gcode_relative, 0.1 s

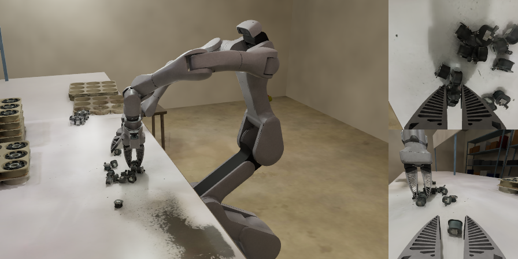R 414 -220 27, 47 84 -28, 87 -49 1, 57. L 382 -31 30, -3 -22 -98, 99 -16 0, 32. Base. Camera 746 1665 820, -34 -88 -34, -93 36 0

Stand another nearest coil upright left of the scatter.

T1 G91 G1 X0.0 Y0.0 Z0.0 A0.0 B0.0 C0.0 S58.0
T2 G91 G1 X-0.1 Y-0.5 Z12.2 A0.0 B0.0 C0.0 S17.8
